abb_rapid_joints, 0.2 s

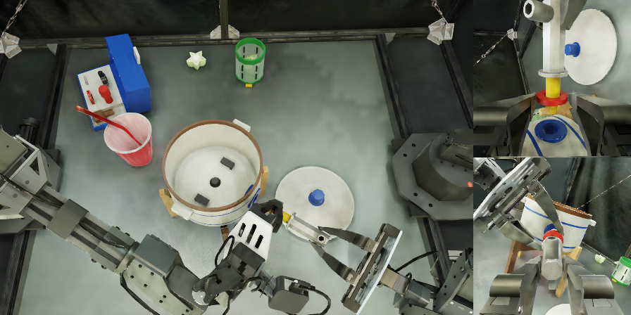R joints 65 21 39 -83 95 -47, -164 -156 157, 54 84 0, 79 -52 32, 22. L joints -33 36 -18 63 74 -13, -120 -81 162, 65 -58 -50, -43 27 -86, 35. Camera -317 -14 778, 44 -1 -90, -3 -100 0
T_ROB_R: MoveAbsJ [65.4,21.5,38.6,-83.0,94.8,-47.4], vmax, fine, tool0;
T_ROB_R: g_MoveTo 21.7;
T_ROB_L: MoveAbsJ [-32.8,36.0,-17.8,63.2,73.7,-13.5], vmax, fine, tool0;
T_ROB_L: g_MoveTo 35.1;

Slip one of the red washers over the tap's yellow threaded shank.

T_ROB_R: MoveAbsJ [65.0,21.1,38.8,-83.2,94.7,-47.0], vmax, fine, tool0;
T_ROB_R: g_MoveTo 0.0;
T_ROB_L: MoveAbsJ [-32.8,36.0,-17.8,63.3,73.7,-13.5], vmax, fine, tool0;
T_ROB_L: g_MoveTo 0.0;
